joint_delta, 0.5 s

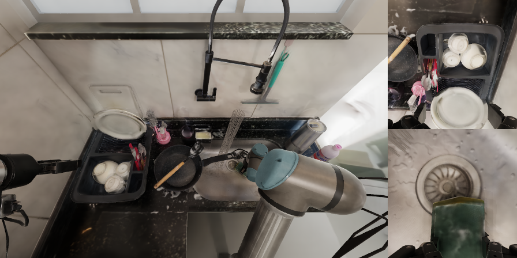R joints 69 -46 113 -157 -90 115, 559 -377 -146, 0 0 -100, 70 -71 0, 56. L joints 73 -126 112 -103 -82 -16, 375 365 428, 48 -1 -87, -1 100 -2, 88. Camera 199 -33 866, 57 0 -82, 0 -100 0

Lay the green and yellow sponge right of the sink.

R470377522601500470460
